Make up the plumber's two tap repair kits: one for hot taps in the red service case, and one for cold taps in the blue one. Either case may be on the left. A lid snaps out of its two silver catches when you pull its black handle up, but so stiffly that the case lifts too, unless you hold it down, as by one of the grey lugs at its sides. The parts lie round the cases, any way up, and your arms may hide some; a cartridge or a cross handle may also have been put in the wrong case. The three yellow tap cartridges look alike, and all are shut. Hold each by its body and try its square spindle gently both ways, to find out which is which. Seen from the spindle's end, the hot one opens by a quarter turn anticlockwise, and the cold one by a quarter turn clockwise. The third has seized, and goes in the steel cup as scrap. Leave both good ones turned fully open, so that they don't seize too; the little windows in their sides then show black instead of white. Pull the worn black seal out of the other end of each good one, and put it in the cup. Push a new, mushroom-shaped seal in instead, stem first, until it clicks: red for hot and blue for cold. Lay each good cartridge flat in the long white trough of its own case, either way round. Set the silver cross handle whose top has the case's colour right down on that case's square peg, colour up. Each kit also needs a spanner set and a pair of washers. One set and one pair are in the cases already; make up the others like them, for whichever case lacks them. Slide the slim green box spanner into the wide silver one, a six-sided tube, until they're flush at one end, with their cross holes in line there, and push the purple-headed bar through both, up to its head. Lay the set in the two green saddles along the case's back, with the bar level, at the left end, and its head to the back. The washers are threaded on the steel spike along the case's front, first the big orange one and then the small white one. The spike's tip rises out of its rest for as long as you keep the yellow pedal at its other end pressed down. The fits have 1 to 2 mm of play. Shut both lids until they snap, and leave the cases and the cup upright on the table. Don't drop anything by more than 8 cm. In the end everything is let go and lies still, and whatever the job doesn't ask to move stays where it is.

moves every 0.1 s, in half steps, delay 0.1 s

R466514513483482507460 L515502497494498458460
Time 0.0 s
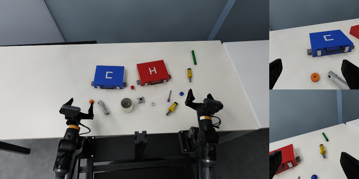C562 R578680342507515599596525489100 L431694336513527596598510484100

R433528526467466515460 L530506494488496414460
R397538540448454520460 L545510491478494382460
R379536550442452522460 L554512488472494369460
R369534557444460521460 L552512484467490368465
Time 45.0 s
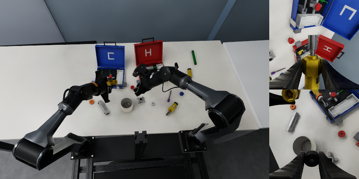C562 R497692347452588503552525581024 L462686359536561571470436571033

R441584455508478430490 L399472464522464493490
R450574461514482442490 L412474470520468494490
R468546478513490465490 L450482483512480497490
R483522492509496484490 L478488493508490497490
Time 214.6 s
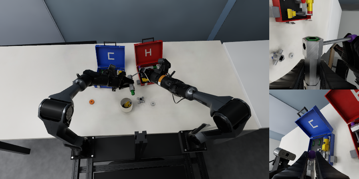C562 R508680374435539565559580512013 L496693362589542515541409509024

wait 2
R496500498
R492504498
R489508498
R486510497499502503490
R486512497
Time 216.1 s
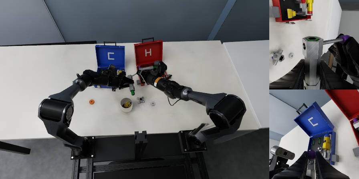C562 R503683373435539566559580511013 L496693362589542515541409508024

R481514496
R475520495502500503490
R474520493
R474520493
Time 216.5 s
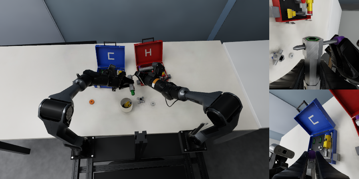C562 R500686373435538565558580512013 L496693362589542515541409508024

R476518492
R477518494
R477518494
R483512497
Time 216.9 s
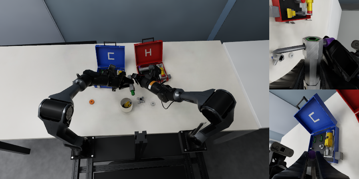C562 R496689372435537566558581512013 L496693362589542515541409508024

R492506498
R497502499
hold
hold
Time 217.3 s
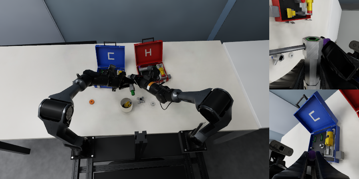C562 R495689371435537566558581512013 L496693362589542515541409508024

R497502499
R494504499
R494504499
R497502499
R498502497
R498502497
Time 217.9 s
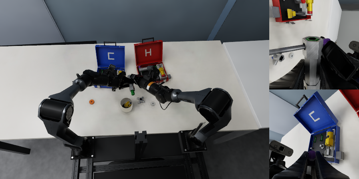C562 R495689372435537567558581512013 L496693362589542515541409508024

R498502497500500500514
R499502498500500500512
R499502498500500500508
R502498503
R502498503
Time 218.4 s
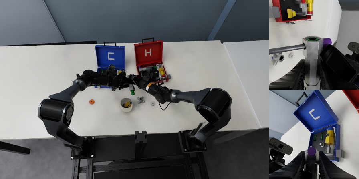C562 R494690371434537566558581512023 L496693362589542515541409508024

R502496503
R522484493
R541470482
R548470475 L471512529485486510490
R543478474 L441526556473472521490
R543494485497504499500 L413540582459452532490
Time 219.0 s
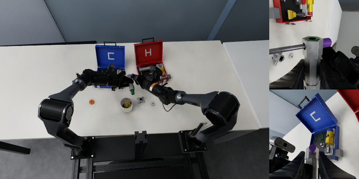C562 R499686368434536566557581513023 L493692365587545518543411514024

R548506496497508499500 L397556594451440542490
R537506502497508499500 L393560596452430544490
R522502500 L396556592457424543490
R512494499 L399554590466420540490
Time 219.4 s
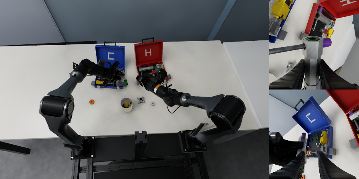C562 R504687367437538567558581510023 L477698380566569530550430551024

R510494501 L400552591471416536490
R510494501 L405556588481414532490
R510496501 L410558585487414531490
R507496500 L415566581493416526490
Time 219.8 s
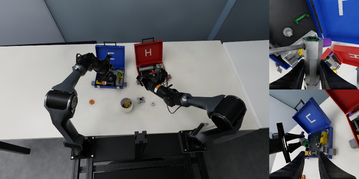C562 R505687367437537568558581510023 L462706393533584542531448580024

R504498499 L418572582500420524490
L441574563502442518490
L462572545503464512490
L483548526504484507490
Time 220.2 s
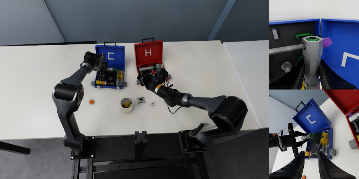C562 R505686367437537568558581510023 L451718402507588547505453588024

L495526518506494506490
L499512510505500504490
L500512507
L499512506
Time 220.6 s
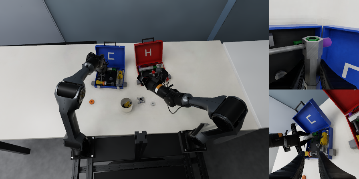C562 R505686367437537568558581510023 L450719404505587549502451587024

L501512504
L499512503
L498510501
L500506500
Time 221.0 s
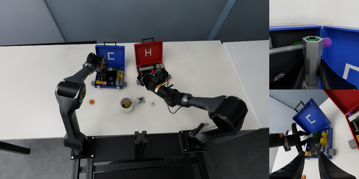C562 R505686367437537568558581510023 L450721404504587549504451587024

hold
hold
hold
L498506494498498504490
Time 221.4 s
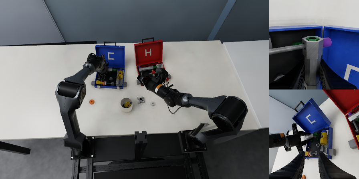C562 R505686367437537568558581510023 L450721404504587549504451587024

L498510489496496505490
L499516491496496505490
L497518492
L497520495
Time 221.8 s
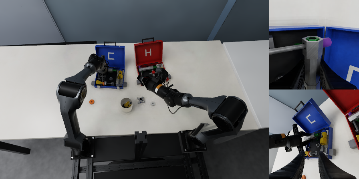C562 R505686367437537568558581510023 L450723403501587548503452587024

L498518497
L499516503
L499514506
L499510506
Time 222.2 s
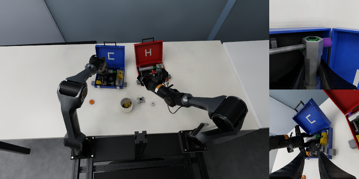C562 R505686367437537568558581510023 L450725403501588548504452588024

L499506503
hold
hold
hold
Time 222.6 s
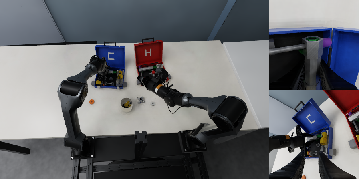C562 R505686367437537568558581510023 L450726404501588548504452588024

R537488504504508502500 L498500501500500500514
R573474509505516504500 L497500499500500500507
R609462511510526508500 L499480488
R626454512513532508500 L499458477
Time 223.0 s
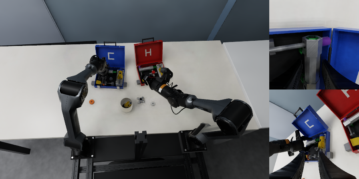C562 R515683368442534574556582507023 L450726404501588548504452587031

R615460509513530508500 L520432448502528511500
R599464508513528505500 L544416422505556521500
R558478504509516503500 L572430403503590534500
R527488504506508501500 L589450396502610542500
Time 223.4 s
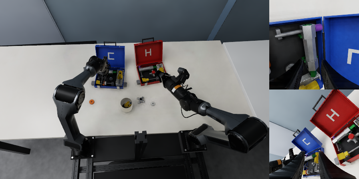C562 R532677369454526585553584503023 L457713395507586551529449581031

R507496503 L596478395501620548500
L599494397499622549500
L599508400499622549539
L599514400499624549539
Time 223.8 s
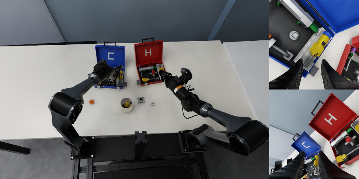C562 R533677369454526585553584503023 L475710380518588543584463540045

R501496502 L599524400501624548524
R501496502 L601530399501624548505
L602538397501622545500
L604548396501622545500
